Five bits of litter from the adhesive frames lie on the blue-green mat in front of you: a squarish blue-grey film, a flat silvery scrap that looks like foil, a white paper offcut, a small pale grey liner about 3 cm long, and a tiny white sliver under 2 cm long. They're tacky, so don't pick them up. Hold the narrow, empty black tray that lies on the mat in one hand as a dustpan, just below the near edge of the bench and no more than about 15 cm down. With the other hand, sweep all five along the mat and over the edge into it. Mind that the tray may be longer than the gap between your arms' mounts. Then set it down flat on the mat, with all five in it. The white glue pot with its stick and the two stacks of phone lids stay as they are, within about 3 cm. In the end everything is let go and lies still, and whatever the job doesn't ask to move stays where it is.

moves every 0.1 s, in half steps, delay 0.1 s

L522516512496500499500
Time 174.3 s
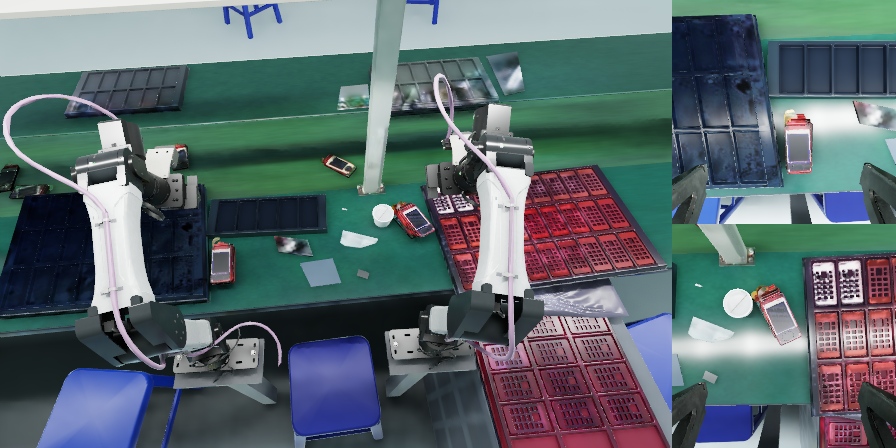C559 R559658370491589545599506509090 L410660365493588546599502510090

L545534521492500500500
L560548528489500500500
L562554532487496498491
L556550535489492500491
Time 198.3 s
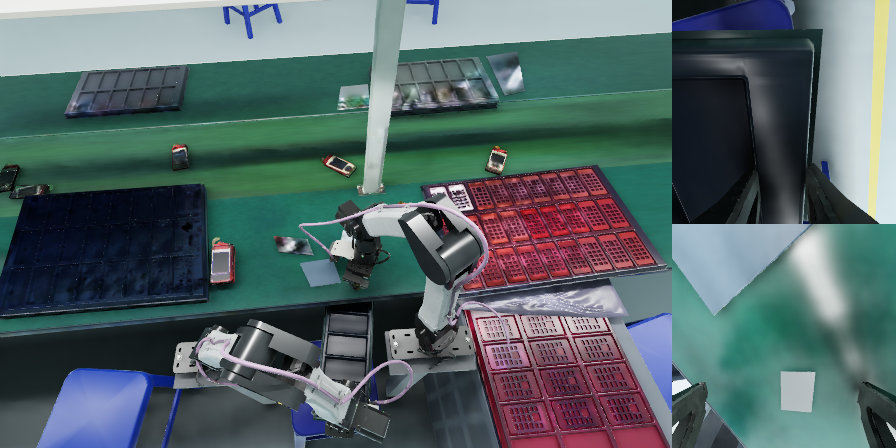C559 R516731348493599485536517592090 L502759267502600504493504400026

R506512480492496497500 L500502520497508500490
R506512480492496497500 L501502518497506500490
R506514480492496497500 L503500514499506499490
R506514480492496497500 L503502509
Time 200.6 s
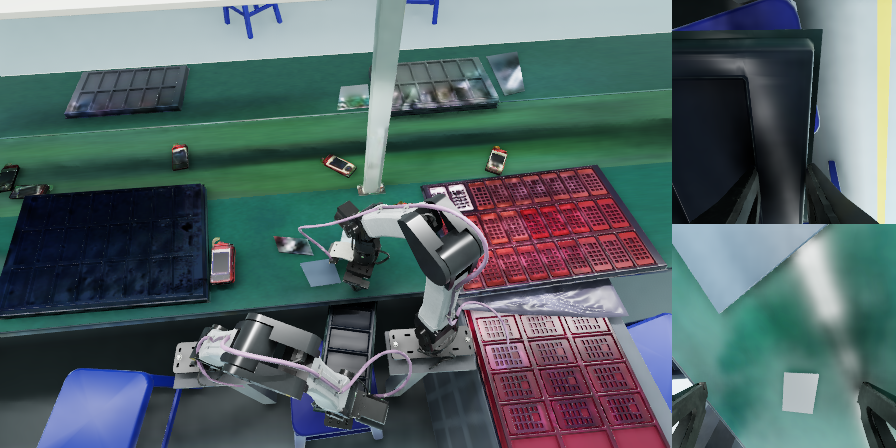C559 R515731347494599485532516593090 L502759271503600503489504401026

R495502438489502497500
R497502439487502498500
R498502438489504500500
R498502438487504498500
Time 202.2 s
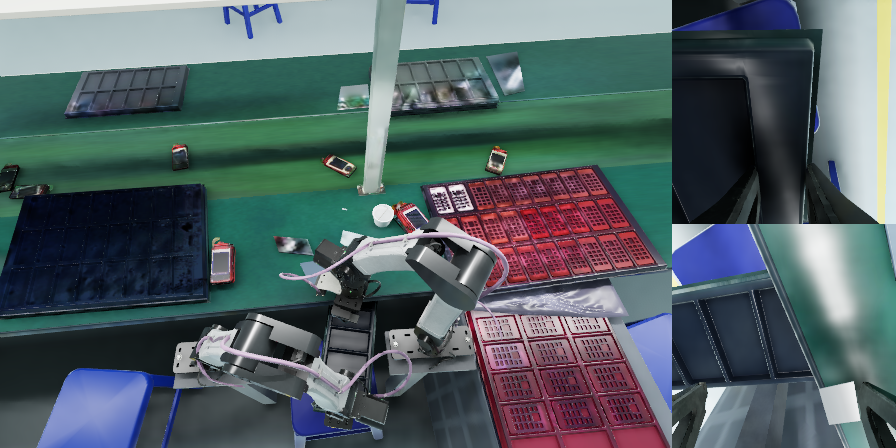C559 R508731326494599486531515594090 L502759271503600503489504401026

R498500441484502498500
R502502448487504498500
R502476473489494497500
R499450496490482496500
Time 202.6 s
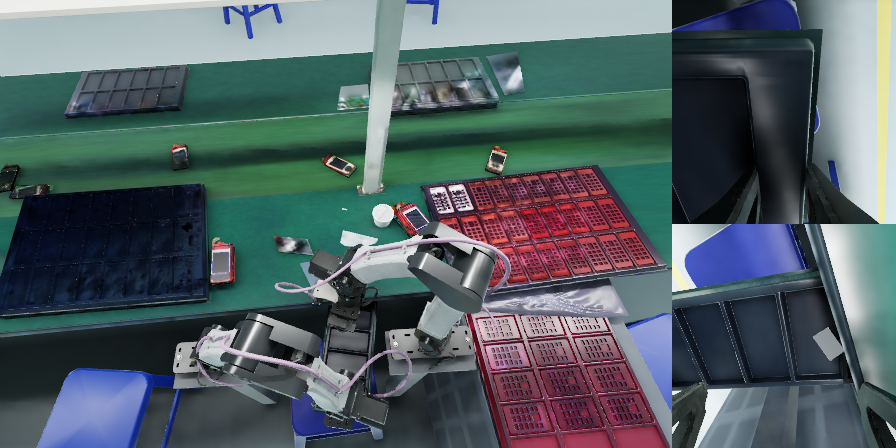C559 R506731320493598484530517594090 L502759271503600503489504401026

R498442507493480496500
R484452532496474499500
R488476545494472494500
R483490561494468491500
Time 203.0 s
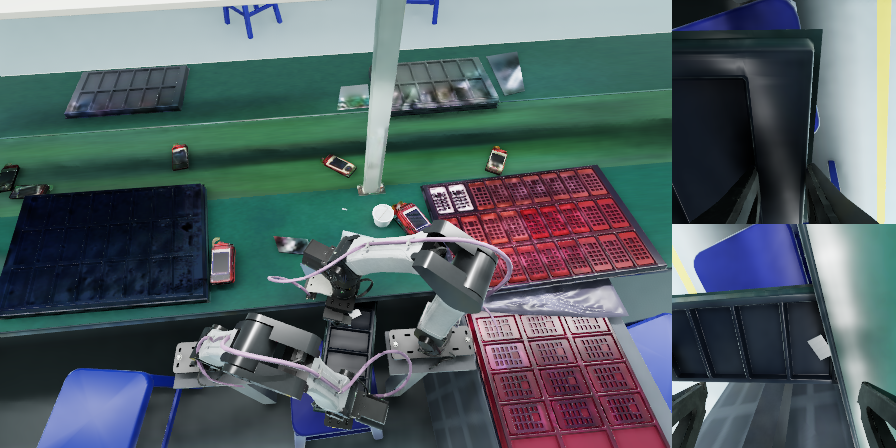C559 R502724324493598483522518596090 L502759271503600503489504401026

R489500544494472491500
R489498544496470493500 L500500500499490501490
R488498551497468491500 L500498503499480501490
R478498566497466491500 L500496503499472501490
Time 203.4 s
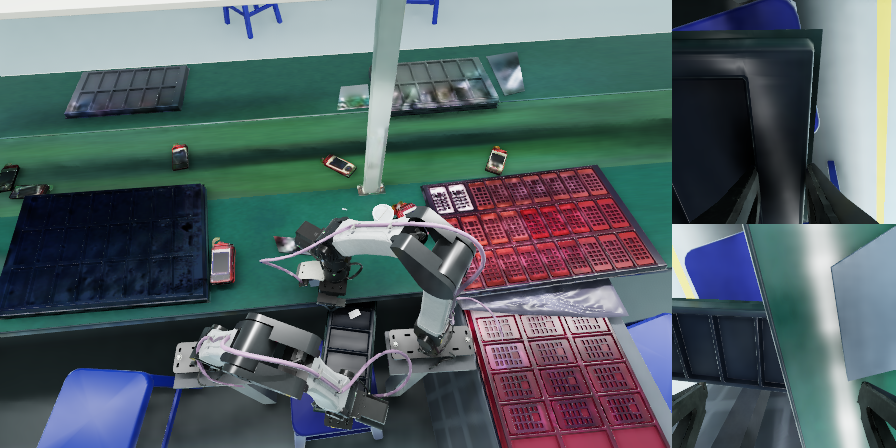C559 R497724333495598482511518598090 L502759271503600503491503401026

R488500551497474491500 L499496501499474501490
R491500548496472490500 L490490501499474501490
R494500542495470489500 L480488503500474503490
R488500548496470490500 L474486505500474503490
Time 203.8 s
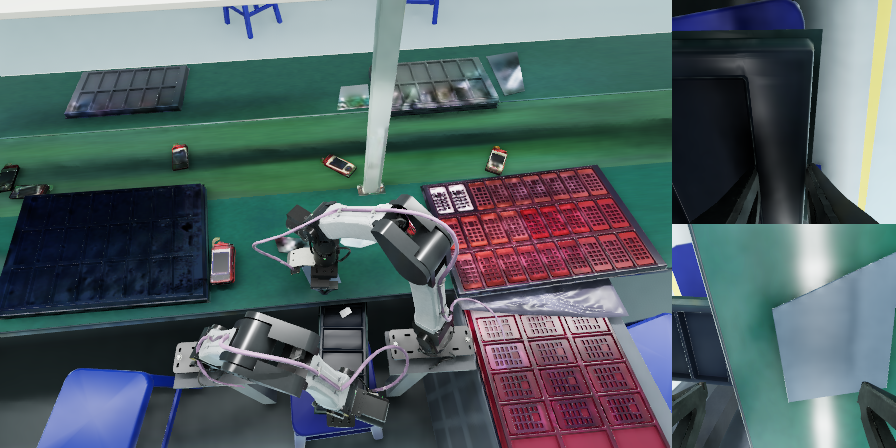C559 R491724344497599483500517599090 L502758272503600503502503400026

R494500542494474491500 L476488507500476503490
R508500520493480490500 L482494504501484504490
R513512507493486490500 L487498501501490504490
R517522497492490489500 L490502501501494504490
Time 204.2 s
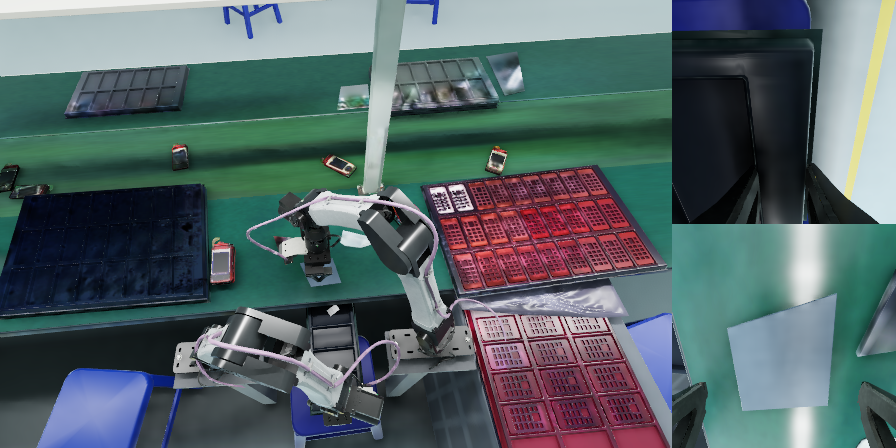C559 R487724352499599484489515598090 L500756272503600503512502401026

R514528497493492490500 L490502501
R511526500494494491500 L492502500
R508522503496494493500 L492502500
R507518504496496496500 L493502501
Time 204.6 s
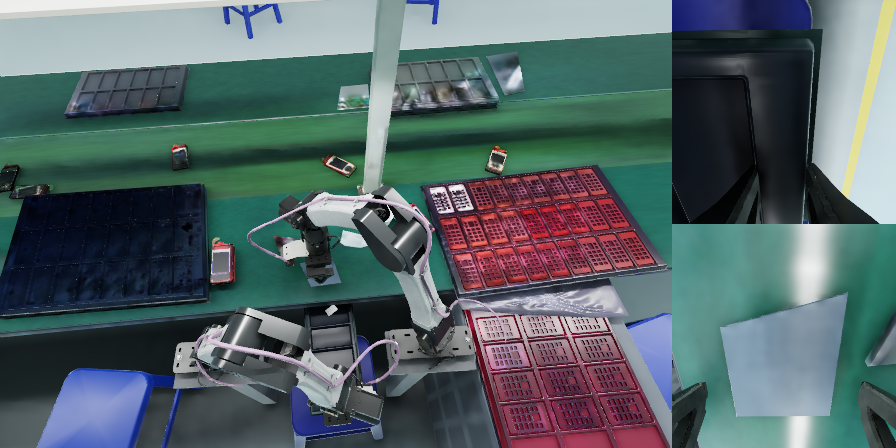C559 R488727352502598483487517598090 L500756272503600503513502401026

R507520504496496496500 L494502500
R507520502 L497502500
R507518499
R509514497496498496500
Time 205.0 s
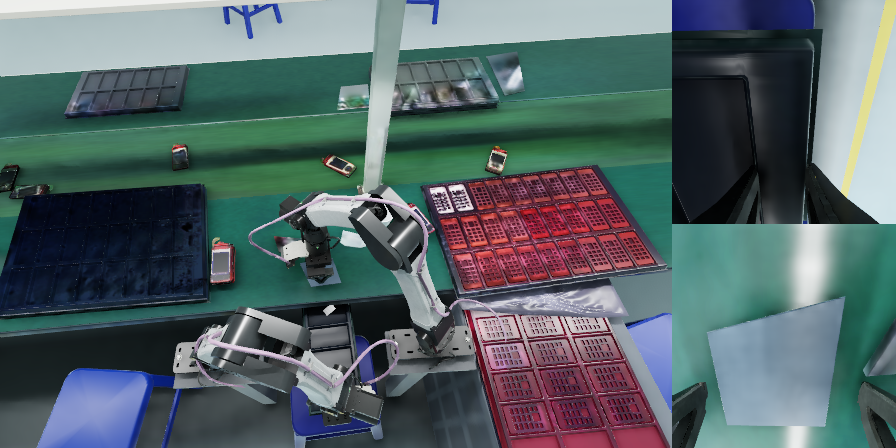C559 R488730354502598483486517598090 L499756273501600503514503401026

R510510496496498496500
R513510493494498494500
R514508492494498494500
R514508492494498491500
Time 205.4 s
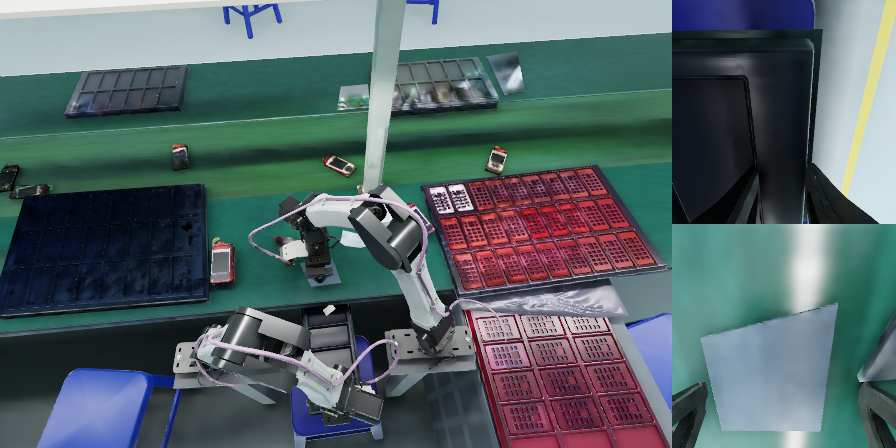C559 R487730354501599484486516598090 L499756273501600503514503401026

R514508492496498493500
R511506492494500494500
R509502494
R509502494
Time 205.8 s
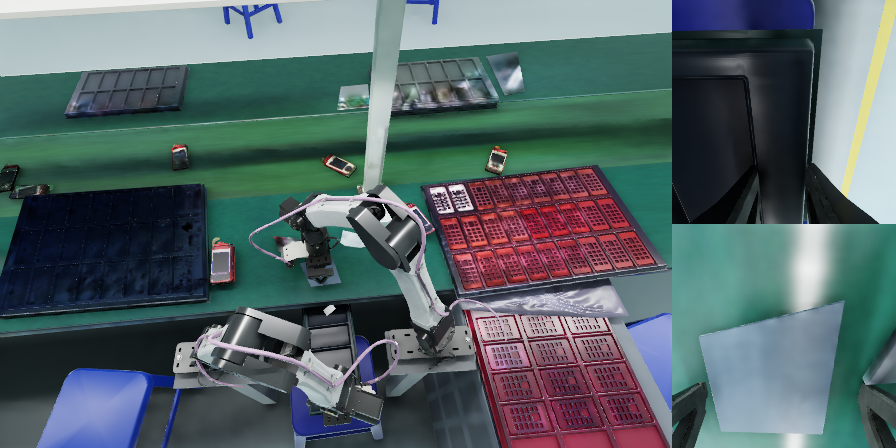C559 R488731354502598483485517597090 L499756273501600503514503401026

R507502493
R506502494
R504502496
R504502496
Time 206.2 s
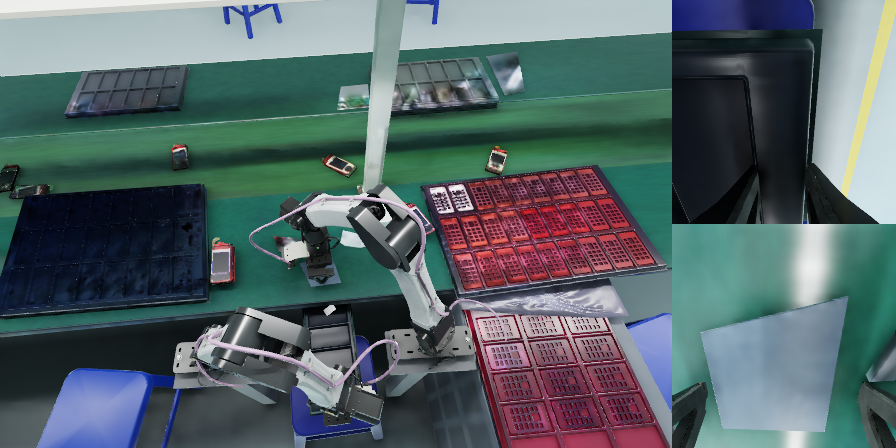C559 R488731354503598482485518597090 L499756273502600503514503401026

R503502497
R503502497
R503502497
R503502497
R503502497
R503502497
R503502497
R504502490
R506502483499502499500
R509504469
R512504455
R514504445
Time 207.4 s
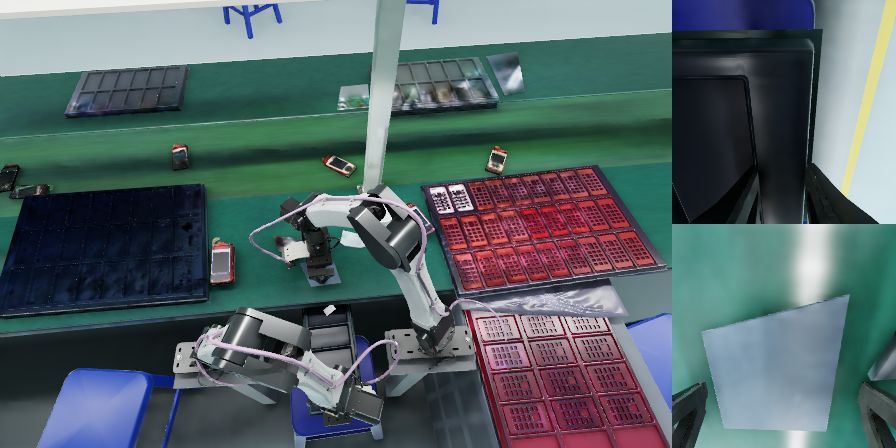C559 R489731353503598482486518597090 L499756273501600503514503401026

R511502442
R507502444
R505504445
R504502443
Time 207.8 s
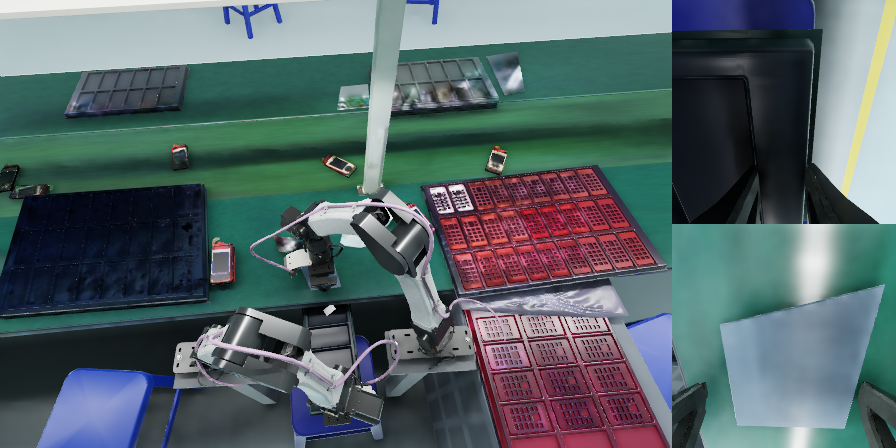C559 R491731347504598483487517598090 L499756273501600503514503401026

R505502442
R504502441494500503500
R504502441494500503500
R504502441494500503500
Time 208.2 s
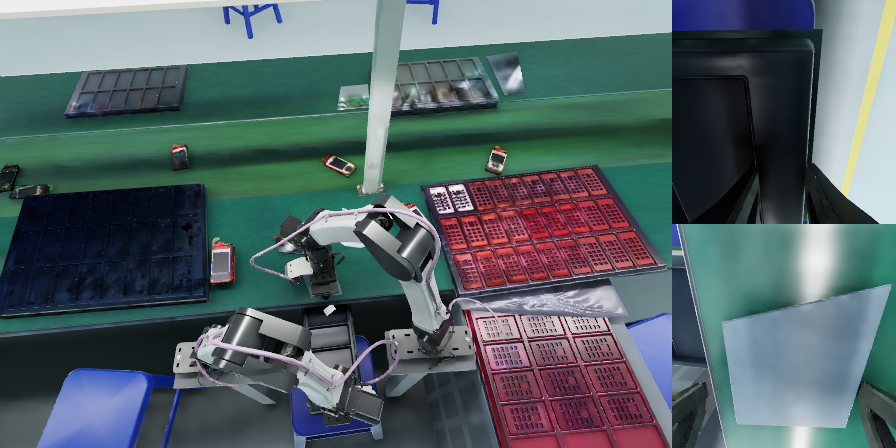C559 R492731342505599484487517598090 L499756273501600503514503401026

R502502439493500504500
R502502439493500504500
R501502441493500504500
R501502441493500504500
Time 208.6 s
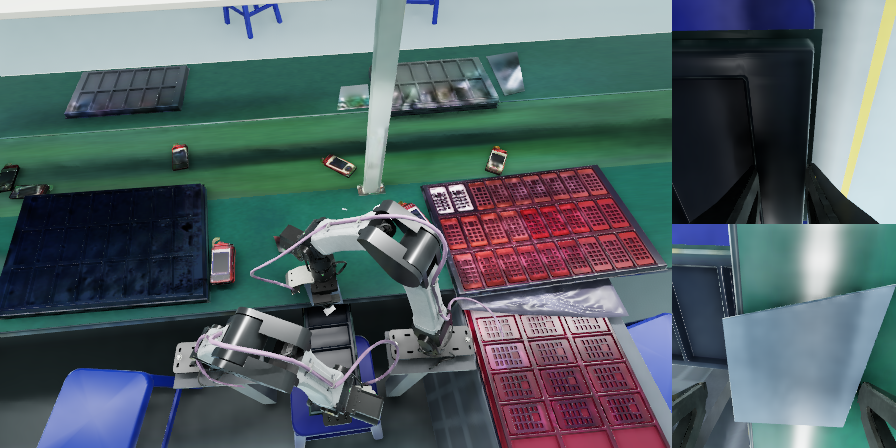C559 R493731336506599484487516598090 L499756273501600503514503401026

R502502439493500504500
R502502439491500506500
R502502439490500504500
R502502439490500504500
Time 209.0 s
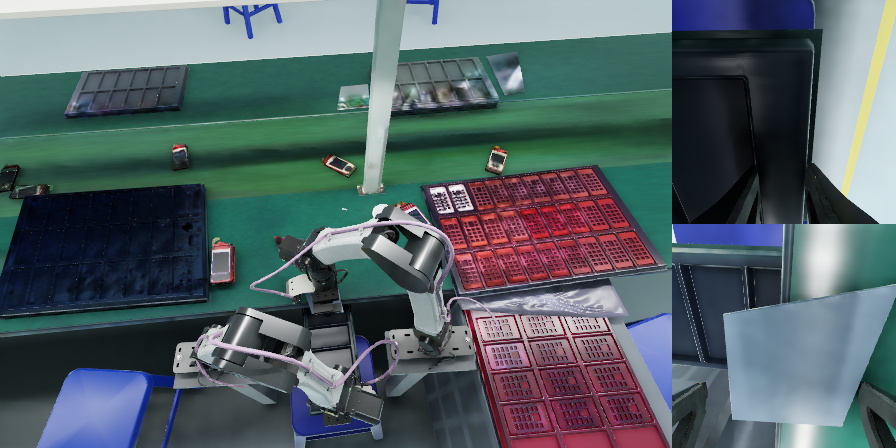C559 R494731331506599485487516598090 L499756273501600503514503401026

R504502441491500503500
R502502439490500504500
R504502441491500506500
R504502443491502506500
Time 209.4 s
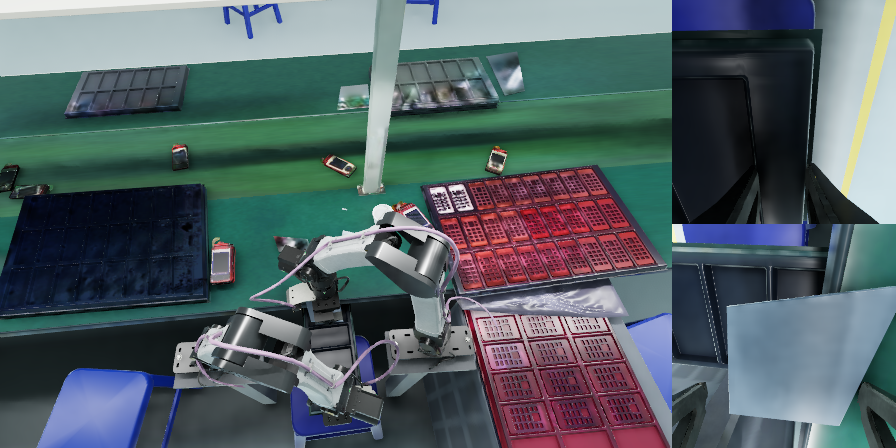C559 R494731324506599484487516598090 L499756273501600503514503401026

R504502446491500506500
R499482456490500504500
R499462465490500504500
R499446470491500506500
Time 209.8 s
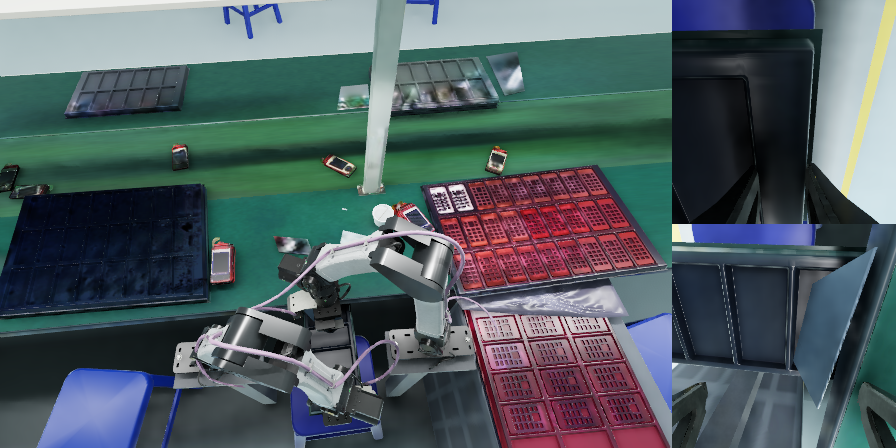C559 R496731319507598483488518598090 L499756273501600503514503401026

R492438480497500508500
R478434491503500514500
R469446497504500516500
R470452498504498516500
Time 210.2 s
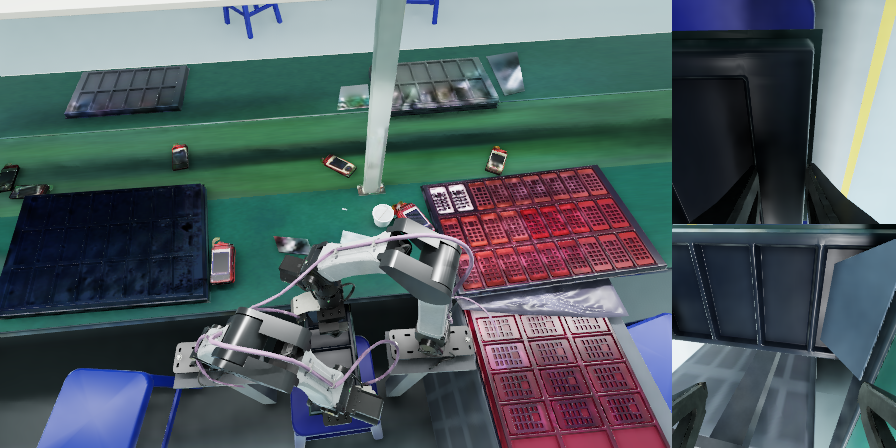C559 R498725316511597478489523597090 L499756273501600503514503401026

R472456500504498516500
R470454501505498517500
R467452501505498520500
R467452501505498520500
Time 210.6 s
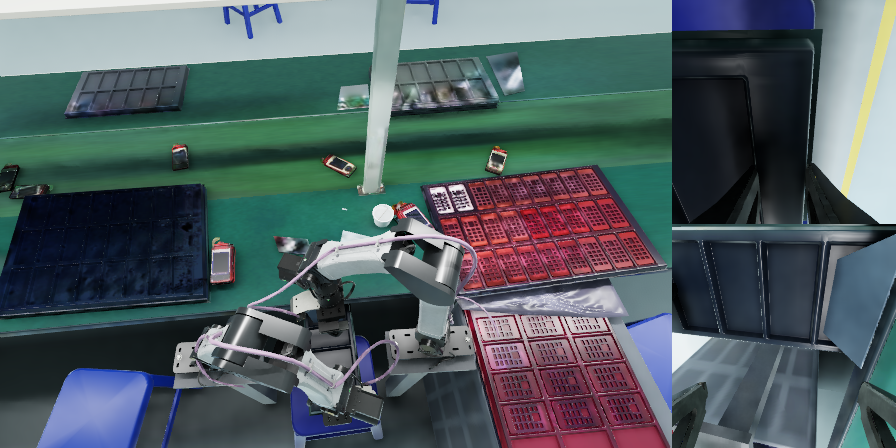C559 R499723316512597478490523597090 L499756273501600503514503401026

R467452501504498518500
R467458501505498517500
R469464502505498517500
R470470501507498518500
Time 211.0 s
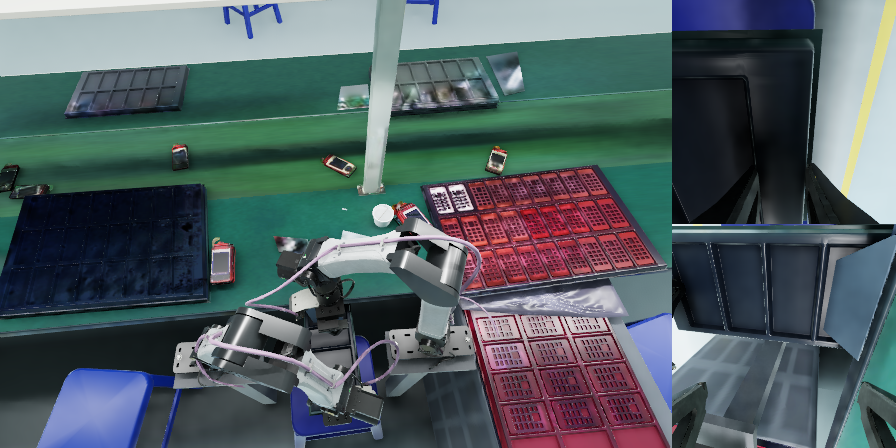C559 R498720316512597478490524597090 L499756273501600503514503401026

R470472504507498518500
R467472504505498520500
R469472505505498520500
R470476504505498517500
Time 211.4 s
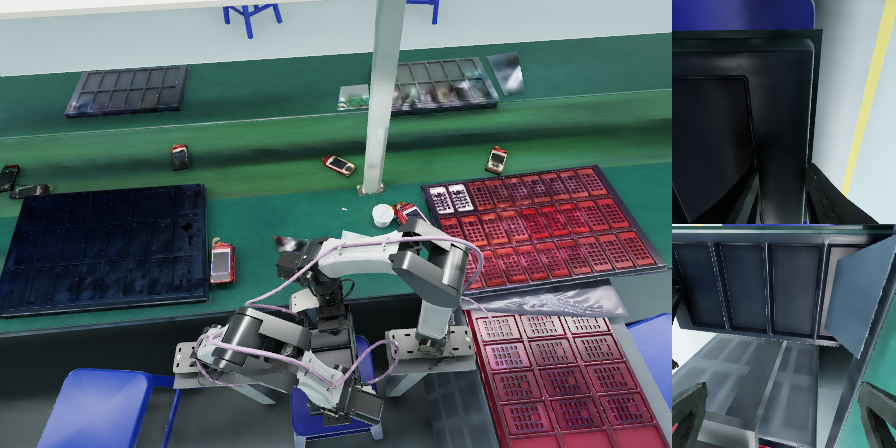C559 R498718315511597478489523597090 L499756273501600503514503401026

R476486504504498513500
R483496503503500509500
R491502503
R496502501
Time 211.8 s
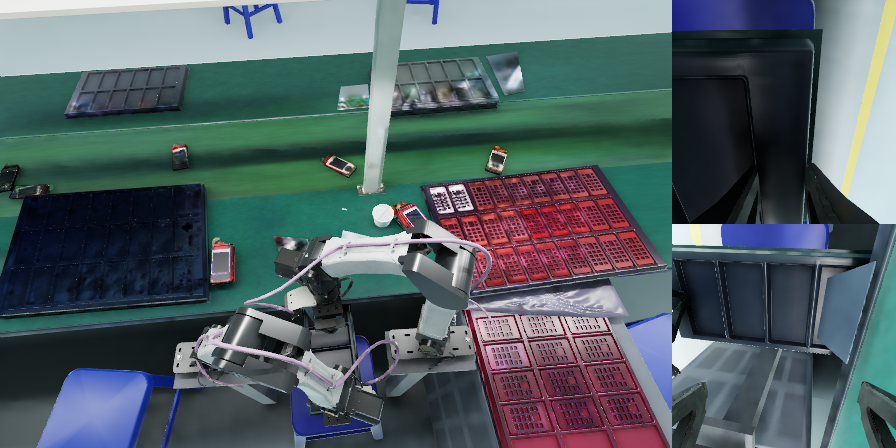C559 R496716316505598480487521597090 L499756273501600503514503401026

hold
hold
R504502499
R504502499
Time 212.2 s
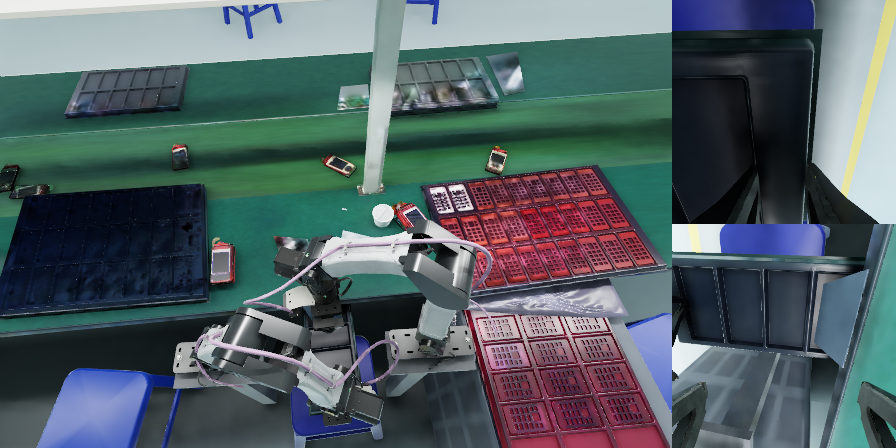C559 R495716316503598480487520597090 L499756273501600503514503401026

R504502499
R504502499
R504502499
R504502499
R504502499
R504502499
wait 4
R509502530500506500500 L499504496
R519504557500512500500 L500506492
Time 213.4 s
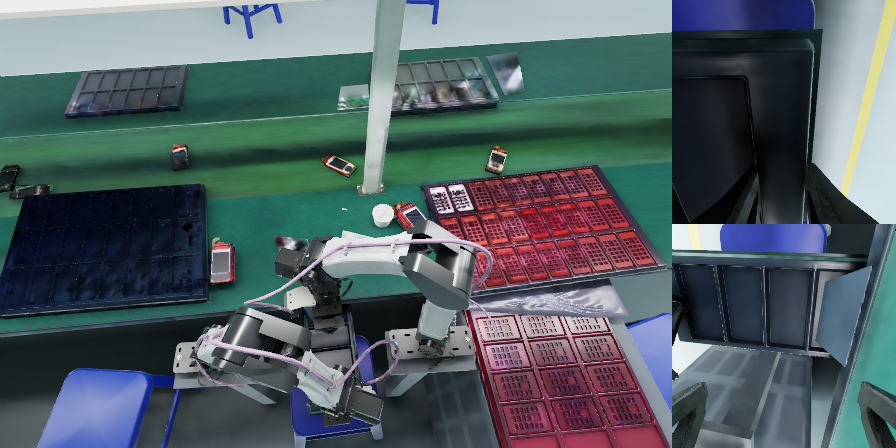C559 R495716316504598480488520597090 L499756273501600503514503401026

R527504580500516500500 L502510487
R533508585501516499500 L503510486
R531508584501512499500 L506510483500498497490
R530510583500510497500 L507510482
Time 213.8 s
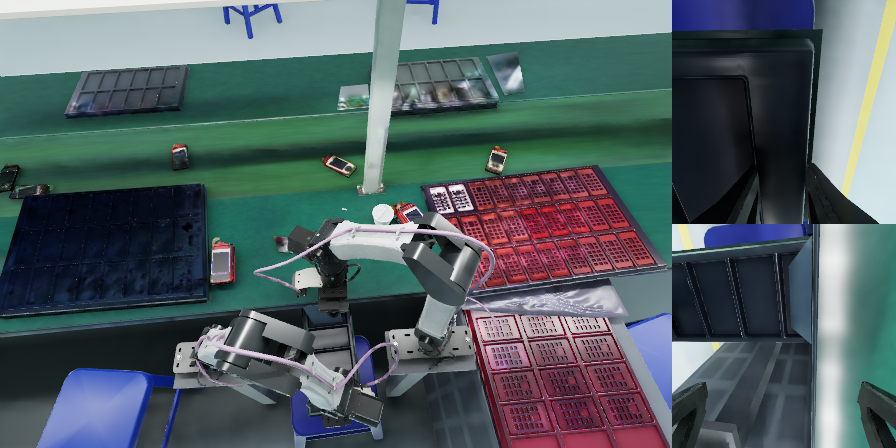C559 R499716327500598480500520598090 L498758272500600504514504401026

R530512585501510496500 L507510485
R528512590501510496500 L507510485
R528510590501510496500 L507510485
R530510591501510496500 L506508483
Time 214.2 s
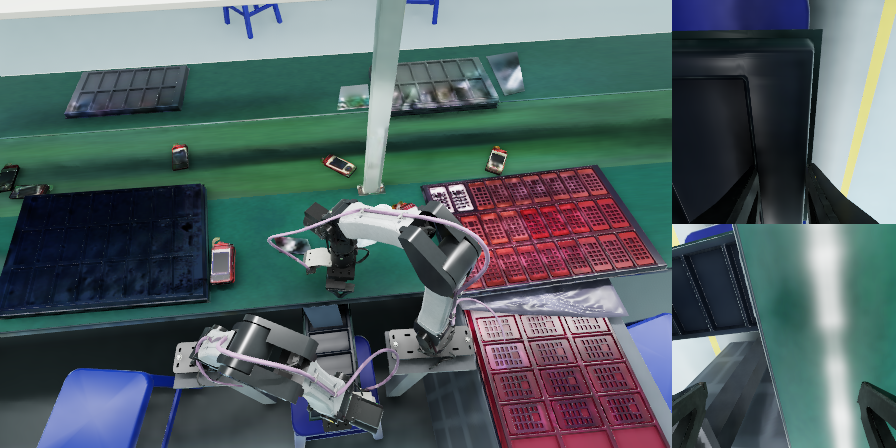C559 R503717340498598479510521597090 L499760270501600503514503401026

R531510590501510496500 L506508483
R532512588500512494500 L506506483
R534512587500512494500 L506504483
R534512587500512494500 L505502482
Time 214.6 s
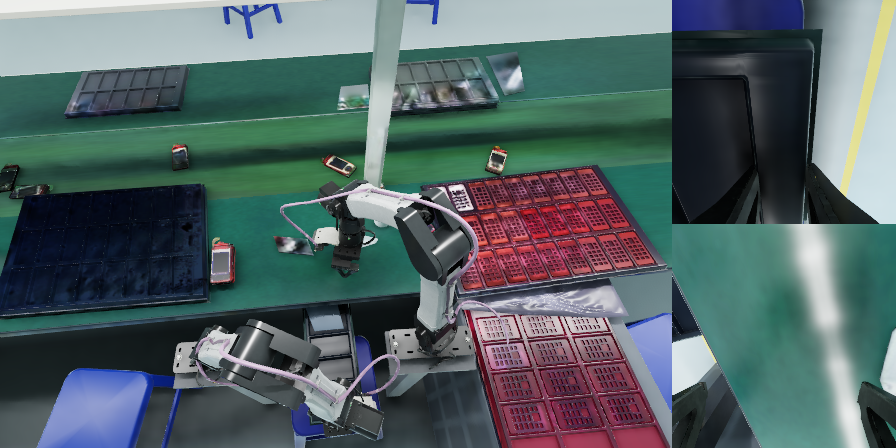C559 R507718354495598481520520596090 L499761267501600503514503401026

R537512584499512493500 L505502482
R534522578499510493500 L505502479
R530530566497508494500 L503502480
R526532547497506494500 L500500483
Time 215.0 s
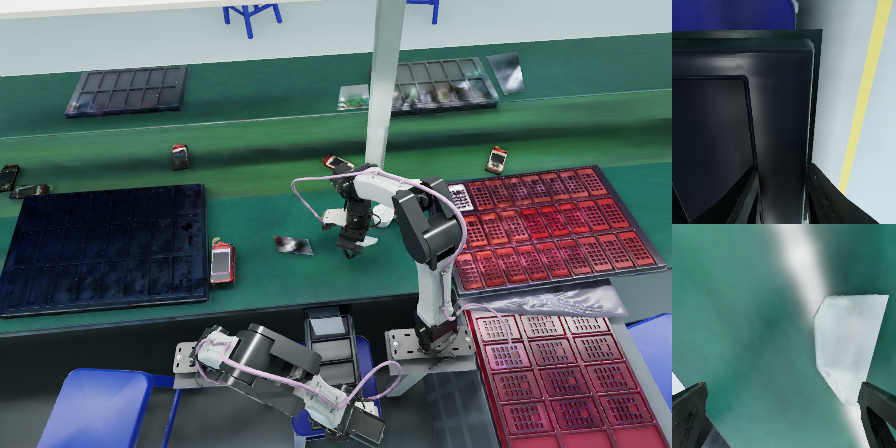C559 R512720368493598482529519594090 L500761264502600503514503401026

R518536530497502494500 L499500487
R508536520 L497500489
R503538517 L494500491
R503538514 L493500493
